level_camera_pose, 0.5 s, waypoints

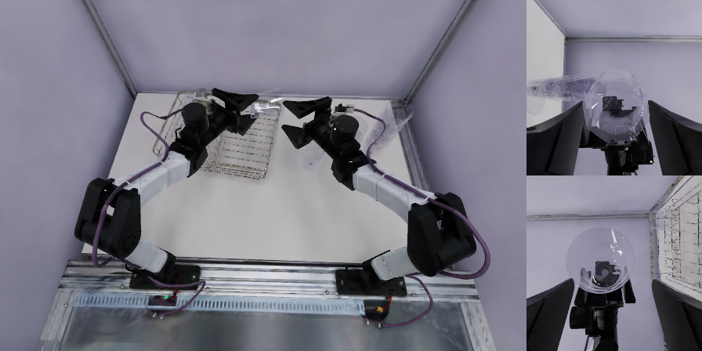R 73 601 544, -56 6 83, 1 100 -6, 89. L -26 589 566, 62 3 78, 1 -100 2, 67. Camera 889, 0 87 50, 100 -1 0
R518650386444506583501600494089 L493647391562503578501400502067

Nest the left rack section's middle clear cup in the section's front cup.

R516646388445502583500600498090 L498647388569502573501400502050
